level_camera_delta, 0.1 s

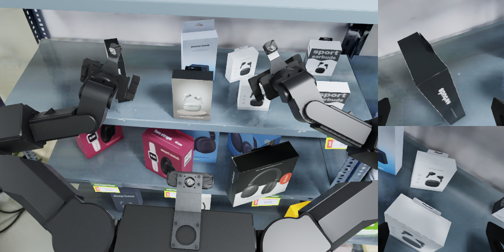R 222 587 696, -15 49 86, 89 -32 33, 99. L -198 585 701, 6 35 93, 94 29 -17, 99. Camera 1124, 0 76 65, 100 0 0

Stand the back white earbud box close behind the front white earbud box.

R507490531490491500494
